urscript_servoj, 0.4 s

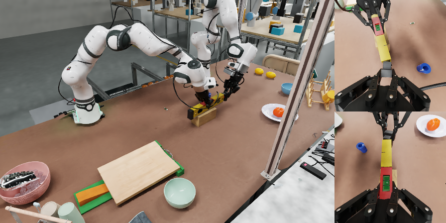R joints 48 40 1 -93 33 146 -69, 465 80 107, -3 42 -90, 100 6 -1, 33. L joints -17 12 -4 -134 -46 142 120, 463 273 118, -9 -46 -88, -97 23 -2, 34. Camera 1270 -850 857, -67 51 -55, 61 79 -1
servoj([0.8464, 0.6912, 0.0112, -1.6195, 0.5800, 2.5556, -1.2119]) # right
rq_move(161) # right
servoj([-0.3007, 0.2093, -0.0654, -2.3361, -0.7944, 2.4709, 2.0935]) # left
rq_move(159) # left

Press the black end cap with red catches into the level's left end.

rq_move(254) # right
servoj([-0.3063, 0.2442, -0.0609, -2.3147, -0.7745, 2.4845, 2.0689]) # left
rq_move(255) # left
